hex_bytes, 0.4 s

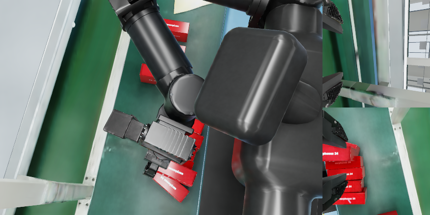R -11 829 108, -10 99 5, 41 0 91, 56. L -218 715 -125, -87 27 42, 43 -2 90, 82. Camera 994, 0 96 27, 100 0 0

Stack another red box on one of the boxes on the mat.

7B776E7ED8008008004C5800800800800800800000
